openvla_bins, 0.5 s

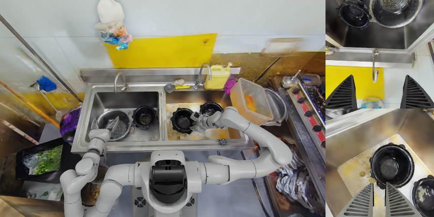R 209 123 1187, -25 19 95, 56 -77 30, 27. L -323 59 982, -1 -61 79, -100 4 2, 119. Camera 1339, 1 -51 -86

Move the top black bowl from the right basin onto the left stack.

117 132 140 113 128 82 63 128 128 128 128 128 128 252
